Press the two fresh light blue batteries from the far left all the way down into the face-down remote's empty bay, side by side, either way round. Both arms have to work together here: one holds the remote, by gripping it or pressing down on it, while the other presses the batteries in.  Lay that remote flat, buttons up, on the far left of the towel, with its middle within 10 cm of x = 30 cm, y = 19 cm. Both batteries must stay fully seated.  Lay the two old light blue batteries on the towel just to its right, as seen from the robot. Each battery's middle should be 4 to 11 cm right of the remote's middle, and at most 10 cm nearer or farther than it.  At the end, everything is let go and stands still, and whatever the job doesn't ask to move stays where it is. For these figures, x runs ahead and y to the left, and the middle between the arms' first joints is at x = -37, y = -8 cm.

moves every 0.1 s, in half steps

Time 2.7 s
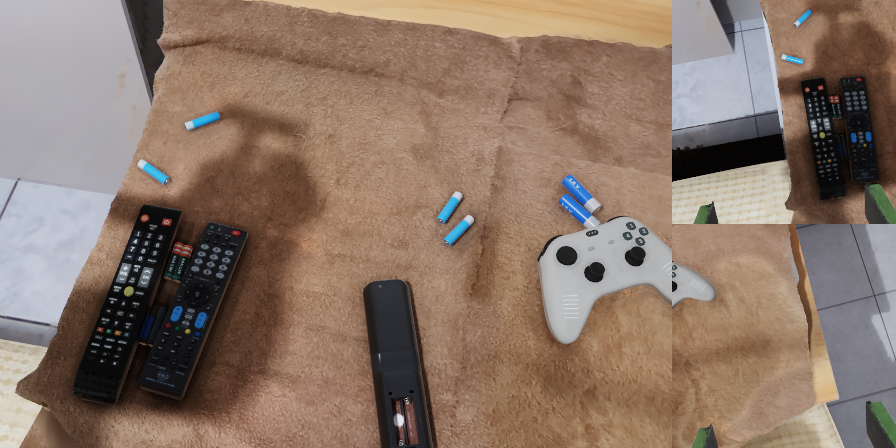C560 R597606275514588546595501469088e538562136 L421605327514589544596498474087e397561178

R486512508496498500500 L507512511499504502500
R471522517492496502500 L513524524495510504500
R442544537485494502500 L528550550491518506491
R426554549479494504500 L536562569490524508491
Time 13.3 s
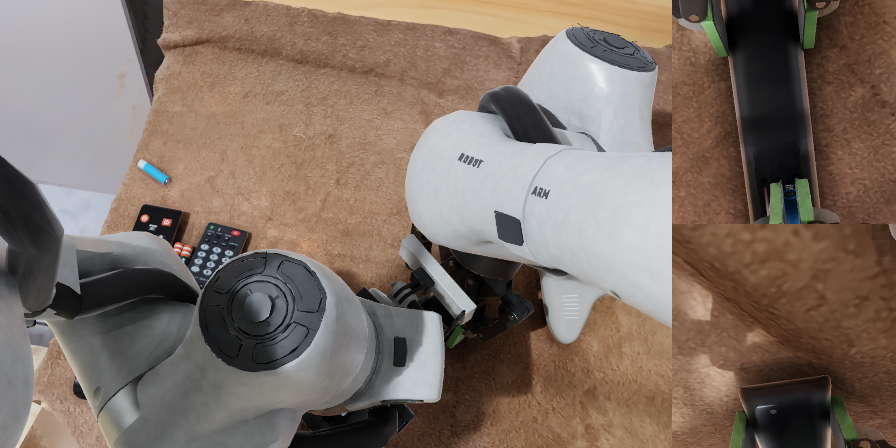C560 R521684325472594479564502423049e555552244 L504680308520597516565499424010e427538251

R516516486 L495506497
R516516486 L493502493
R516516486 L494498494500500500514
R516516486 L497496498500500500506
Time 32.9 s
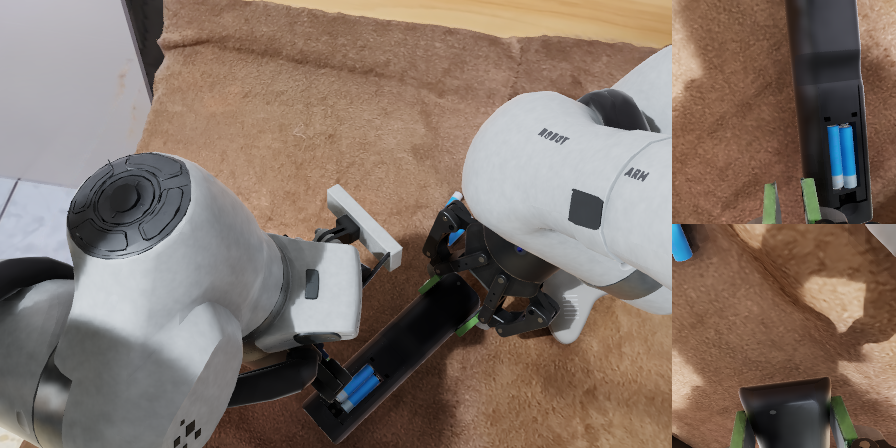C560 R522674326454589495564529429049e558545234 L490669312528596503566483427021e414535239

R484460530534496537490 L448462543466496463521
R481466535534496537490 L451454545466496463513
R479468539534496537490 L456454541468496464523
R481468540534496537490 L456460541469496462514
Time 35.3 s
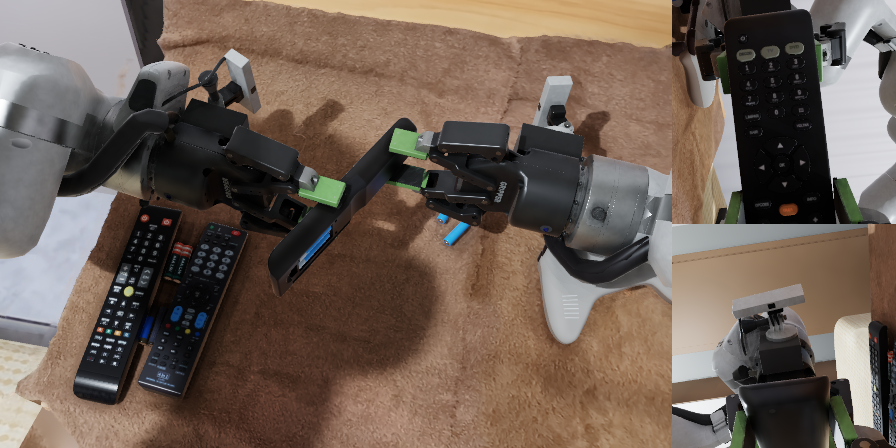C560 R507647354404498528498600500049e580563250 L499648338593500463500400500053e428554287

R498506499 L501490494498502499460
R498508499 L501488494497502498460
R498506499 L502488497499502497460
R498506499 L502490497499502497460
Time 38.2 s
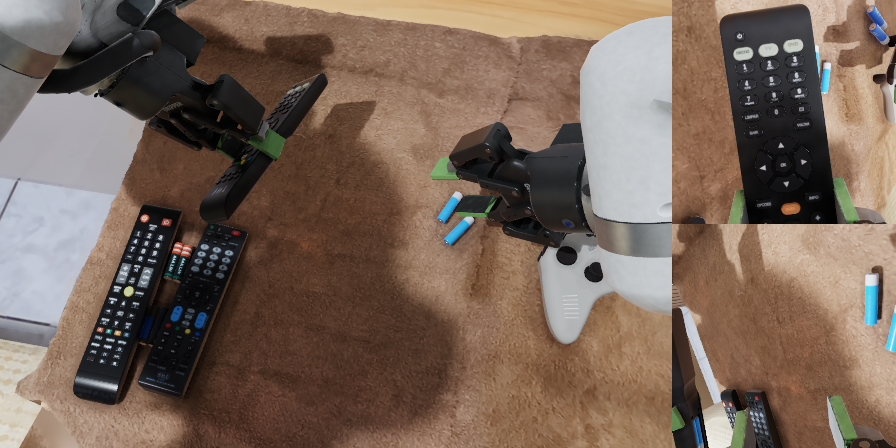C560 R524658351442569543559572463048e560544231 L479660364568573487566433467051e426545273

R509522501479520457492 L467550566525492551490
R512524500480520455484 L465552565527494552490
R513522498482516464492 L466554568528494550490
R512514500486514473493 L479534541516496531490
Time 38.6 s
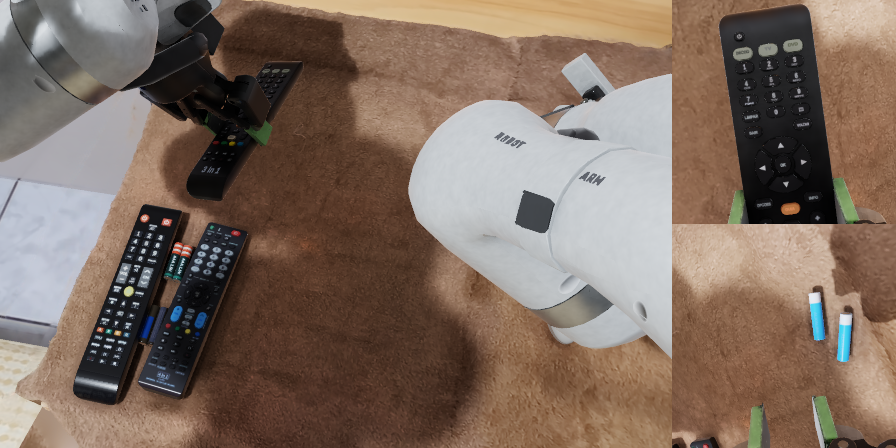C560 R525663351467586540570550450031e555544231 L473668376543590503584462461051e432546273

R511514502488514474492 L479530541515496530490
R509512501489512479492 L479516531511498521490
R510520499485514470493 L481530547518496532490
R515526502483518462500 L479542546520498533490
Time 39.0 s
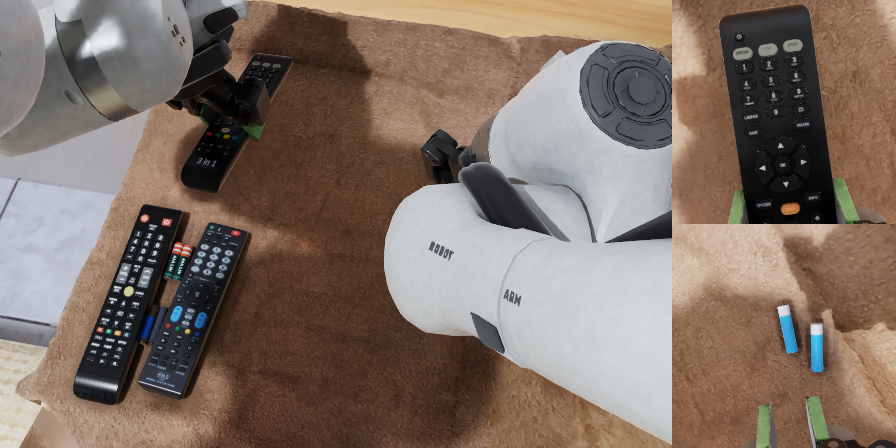C560 R527666351485593535574534441023e550544232 L470672382528595512589479461051e437549274

R515534502481522454500 L475550557524496538490e555538522
R507534504485520460500 L488550530513498522490
R510528506488516469500 L491544518505498510490
R513516506493512481500 L498534508
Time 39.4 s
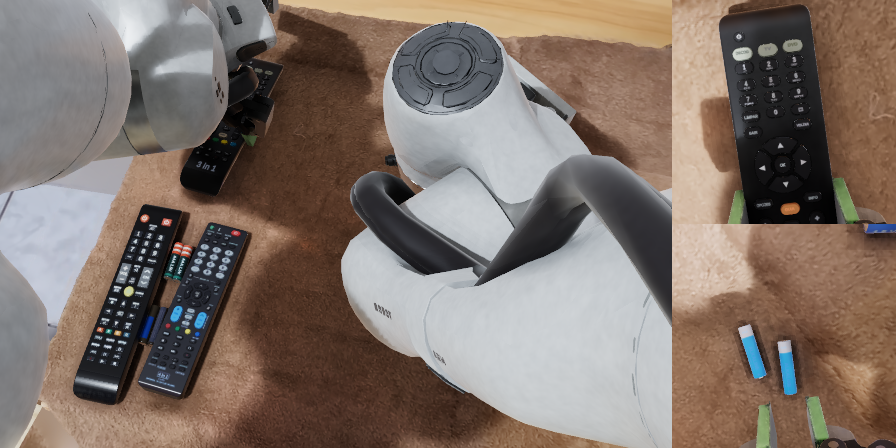C560 R528674351517596523571505430023e541549238 L466683388511597521593498462051e445555278

R511510502496508488500 L498530511
R507502500497504493500 L503516507
R507498500 L500506507
R506496501 L499502509
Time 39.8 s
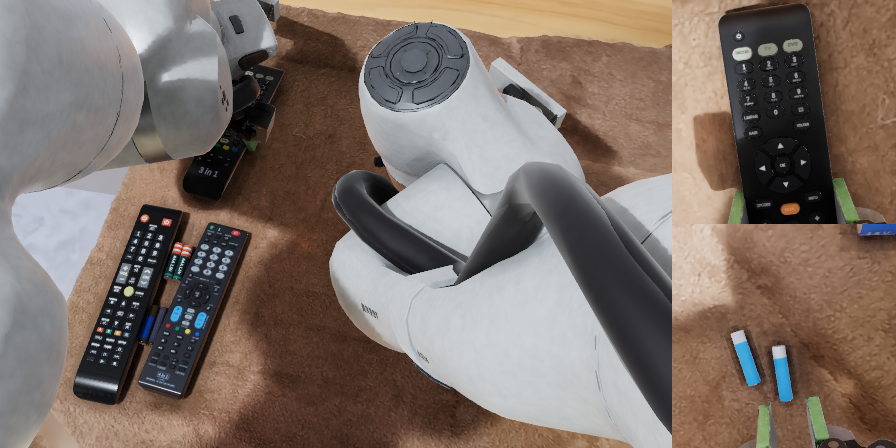C560 R528675351521595522570501429023e539551239 L466685388511597521593498462051e446556280

R507496500 L499502506
R505498499 L499502506
R505498499 L501502505
L500504504
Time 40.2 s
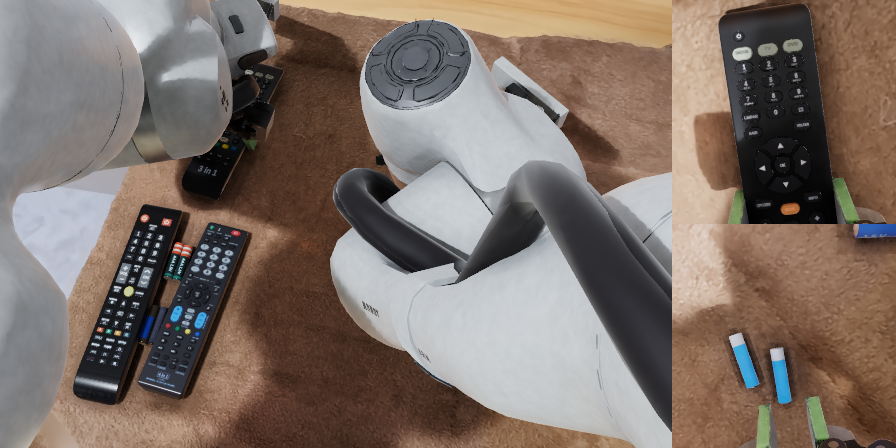C560 R529675351521595521570500428023e539551239 L466685389511597521592498462051e446556280

L501504503
hold
hold
hold
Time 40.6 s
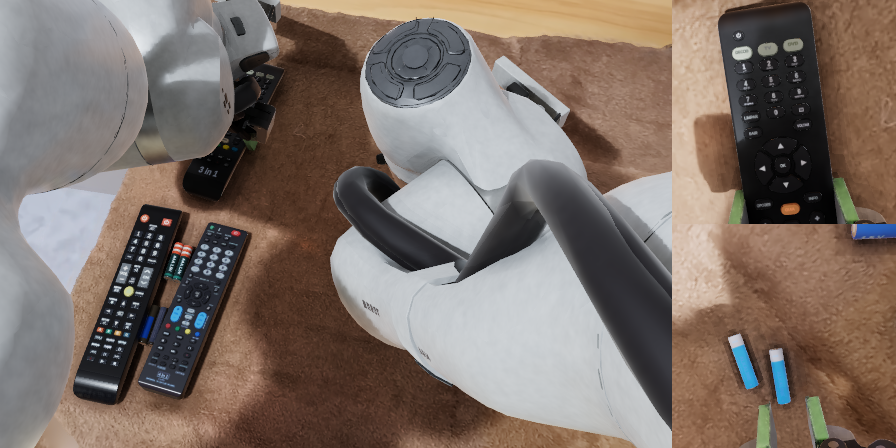C560 R529675351522595521569500428023e539551239 L466686389510597522592499462051e446557280

hold
hold
hold
R506512506 L500498500500500500519
R512524514 L500496500500500500519
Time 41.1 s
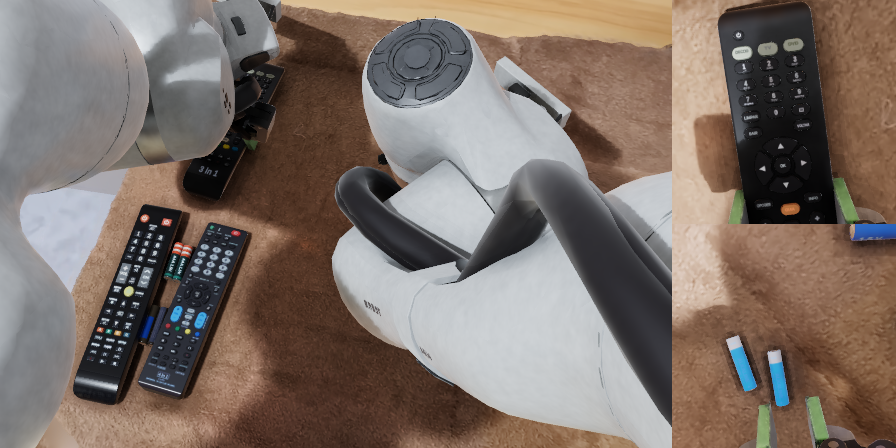C560 R530676351522595521569500428023e539551240 L466686389510597522592499462054e446557280

R514534523502498501500 L498496499500500500519
R511534523502496501500 L499496497500500500512
R504534512 L500492496
R500534504 L500486496
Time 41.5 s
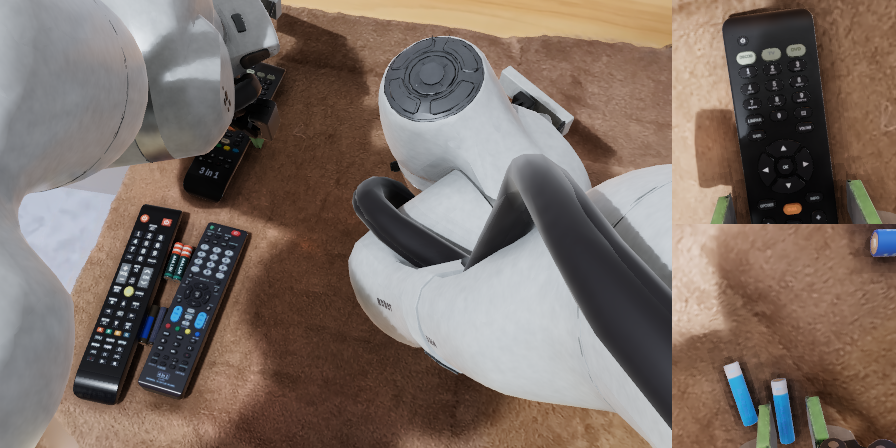C560 R532683354521595522570500429023e539555244 L467685390510597523592499462070e446557280

R496524502 L499490495
R498512503 L497484493
R498504503 L499480495
R499506502 L501476494
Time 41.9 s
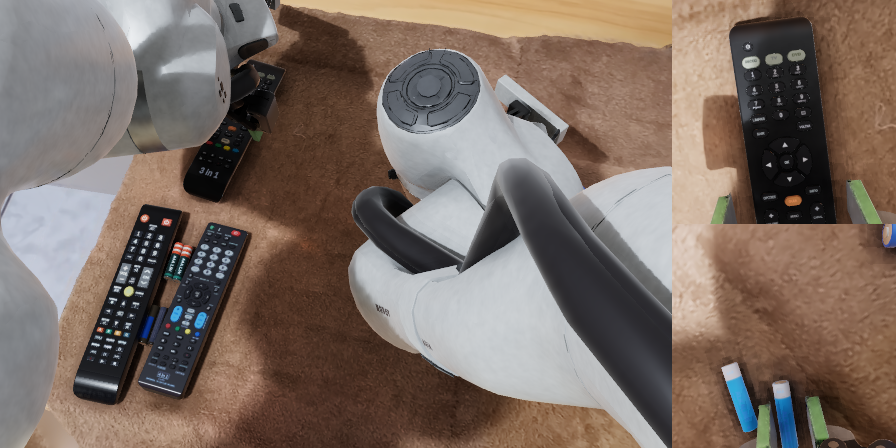C560 R532685354521595522570501429023e538556246 L466682390510597523592499462070e445555279

R499508502 L500482493
R499508502 L497488493
R499506502 L499486495
R501506503 L499484495
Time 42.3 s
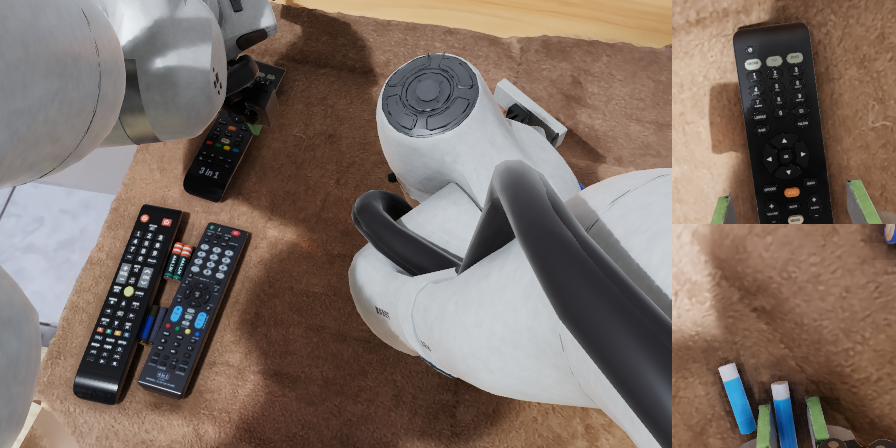C560 R532686354521595522570500429023e538556246 L466678390510597523592499462070e444554277

R501506503 L499488495
R500506504500500500478 L500494493
R498506503500500500478 L500498493
R499504502500500500480 L499500495
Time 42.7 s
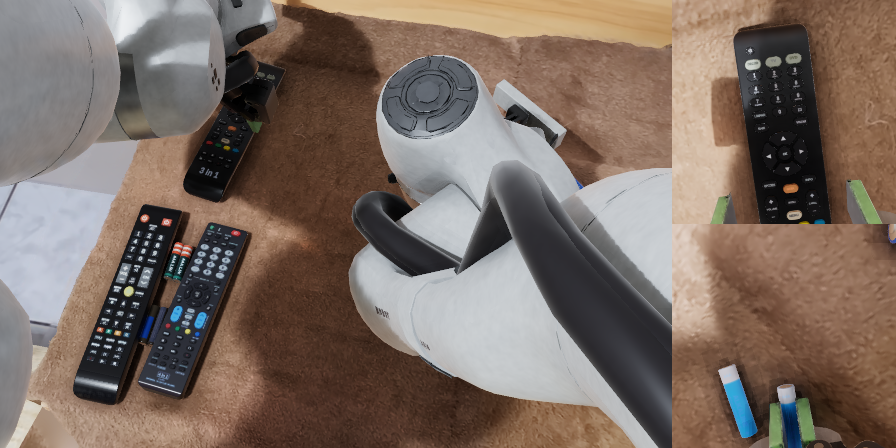C560 R532687354521595522570500429010e538557247 L466677390510597523592499462070e444553277

R499502502500500500490 L499498495
R500502500500500500491 L500500496
R500502500500500500491
R500502500500500500491
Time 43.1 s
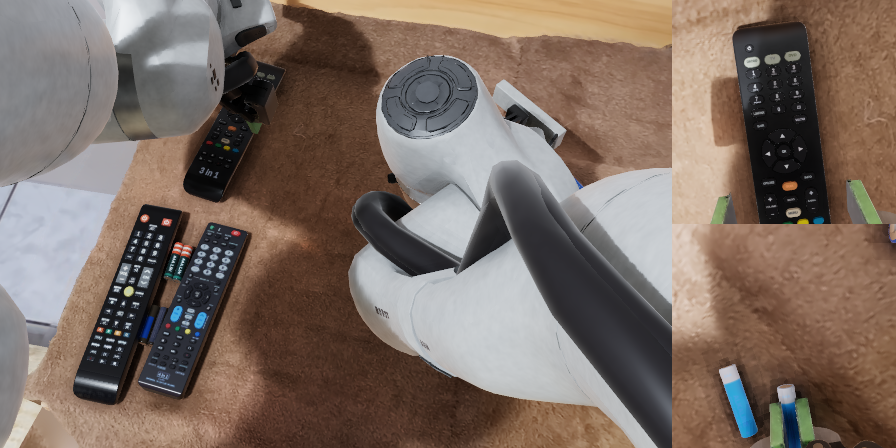C560 R532687354521595522570500429010e538557247 L466677389510597522592499462070e444553276

hold
R499484502 L495482497
R499466502500498500491 L490466494
R480442514500490500491 L469440479503500499500
R459434524499484502491 L450430467505498499500
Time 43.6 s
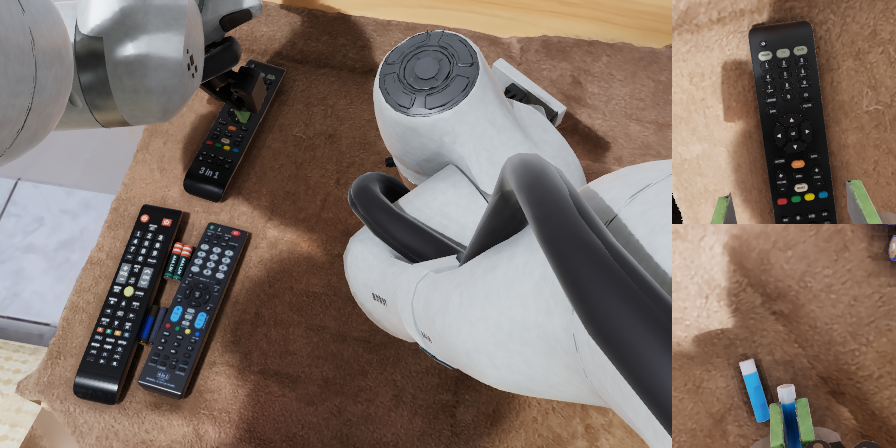C560 R529679357520595523574501433010e538556245 L462668387510597524592499462070e438548271

R426462549499478502491 L425434450509494496500
R408492566498474499491 L416442442512494496500
R398512576498472499491 L409450438515494495500
R400508575499472502491 L412448437515494495500
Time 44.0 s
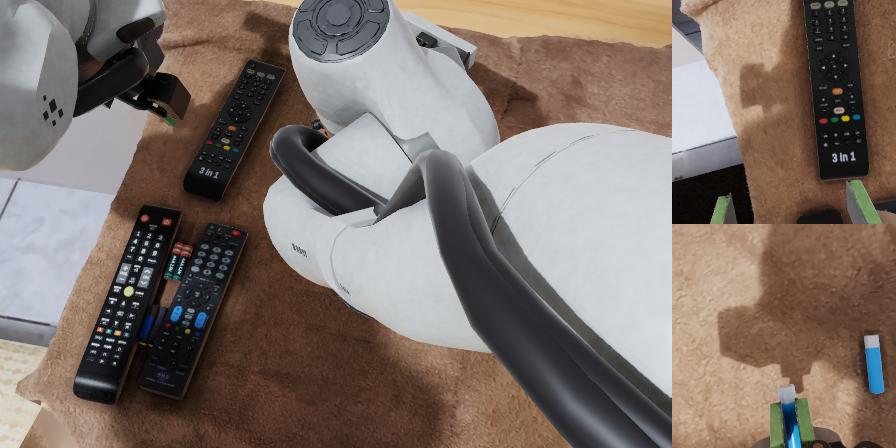C560 R510677370516595527586500448010e534563251 L445656376513594532594499466070e416538257

R406496574499472502491 L414450441515494495500
R406496574499472502491 L416450446514494497500
R410508567498474499491 L431460456513494498500
R419514560498476499491 L449470464510496499500
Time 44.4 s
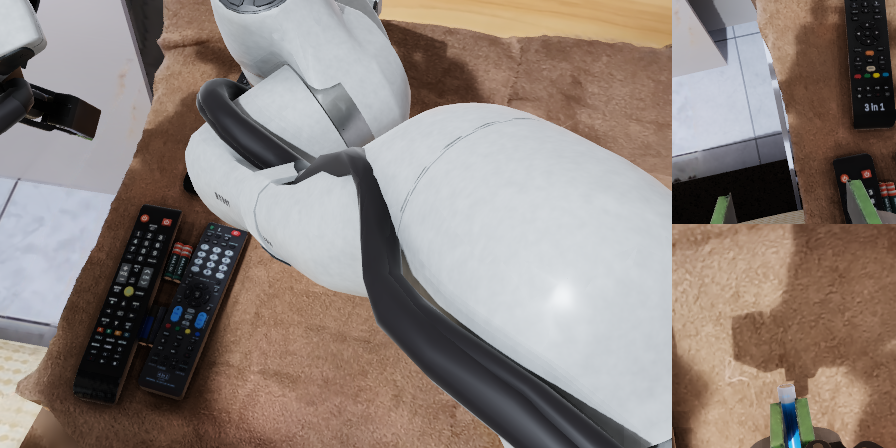C560 R491678383510595529594500467010e529577260 L428647365514590541595499470070e392537241

R454530537499486502491 L470482480505498499500
R479544520 L478484486504498498500
R499540506 L489492495
R497526505 L497496498
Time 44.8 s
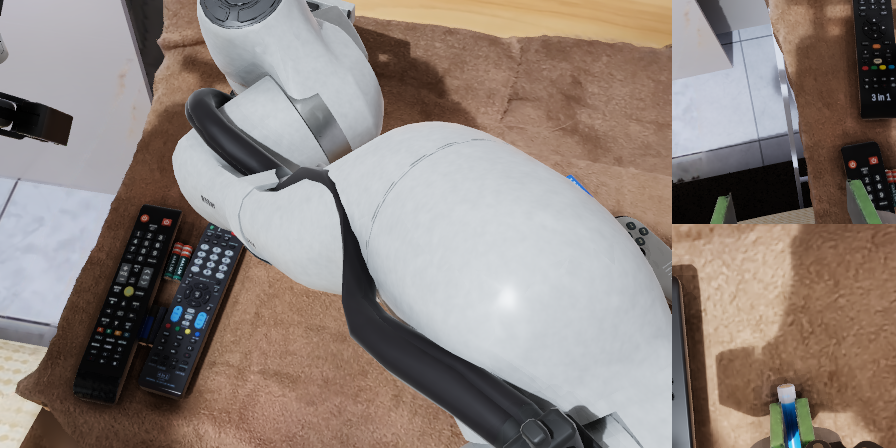C560 R487687387508595529596501471010e527587264 L424645363514589543596499471070e388538235

R497506501
hold
hold
hold
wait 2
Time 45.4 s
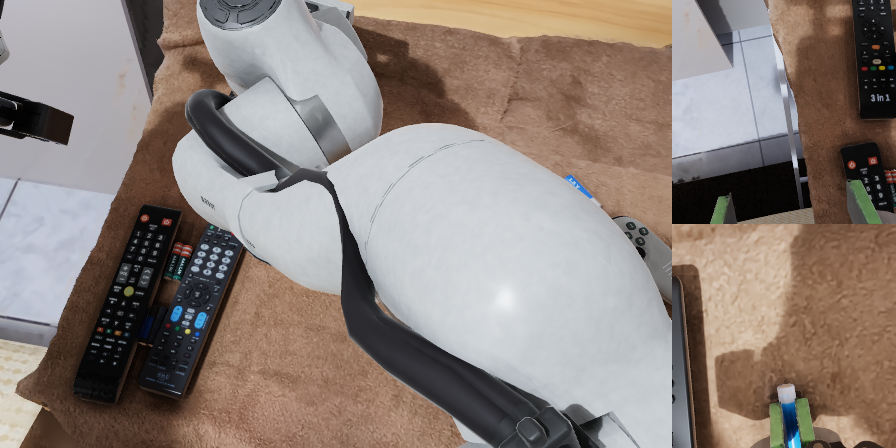C560 R486687387508595529596501471010e527587264 L425645363514589543596499471070e388538235

hold
hold
R500500500500500500516
R500498500500500500516
R500480500500500500515
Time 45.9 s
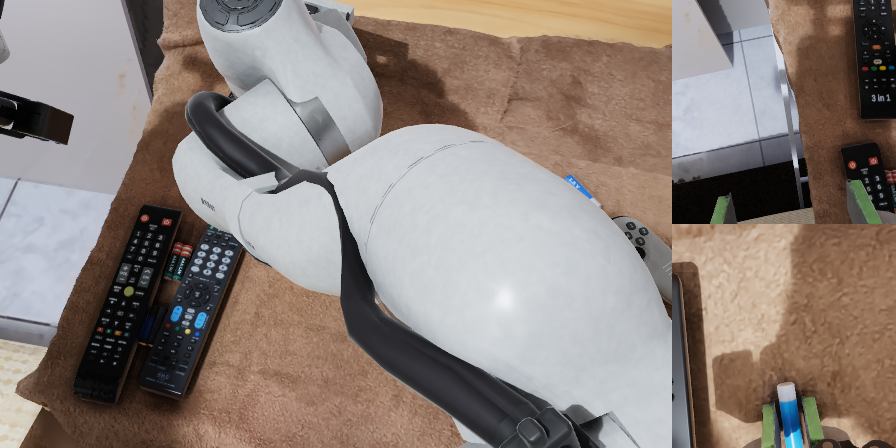C560 R486687387508595529596501471022e527586264 L425645363514589543596499471070e388538235

R501460503500498500507
R515434491498502499500
R530424478498506499500
R565450455500514500500
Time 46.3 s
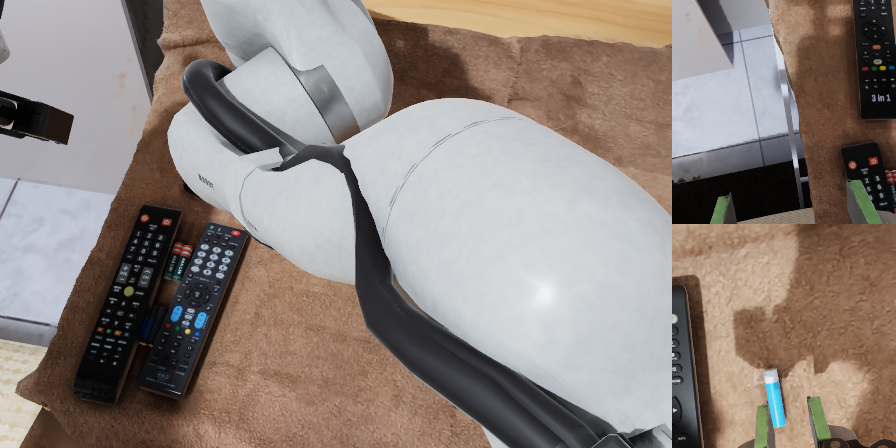C560 R490676384509596528595501467025e529578260 L425645363514589543596499471070e388538235

R590482438500520500500
R603502427503520499500
R598496431503520499500
R592490434501520498500
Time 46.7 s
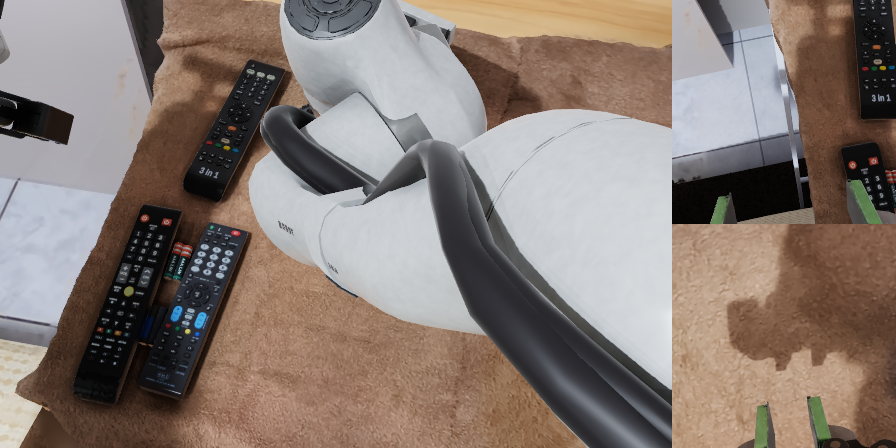C560 R511675370514596526588501453025e535562251 L425645363514589543596499471070e388538235

R589494439500518500500
R571496452503514499500
R557496460503512499500
R535492477501508498500
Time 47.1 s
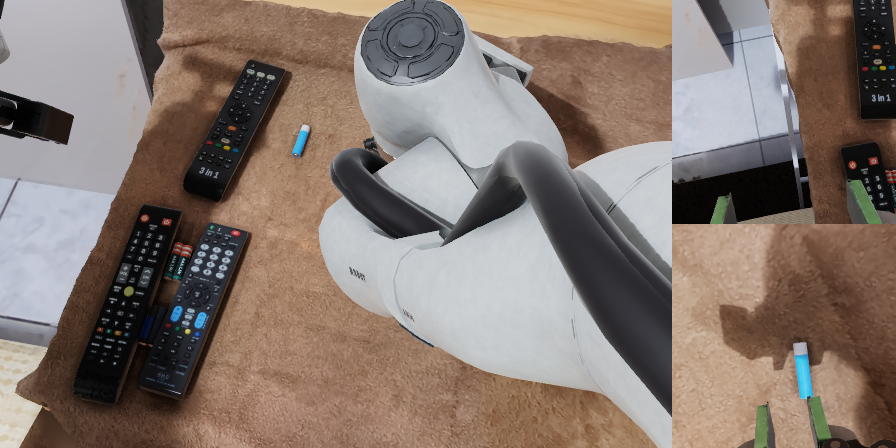C560 R524675360516595525583501444025e539555245 L425645363514589543596499471070e388538235

R524492487500504500500
R511494497
R505496499
R501494503
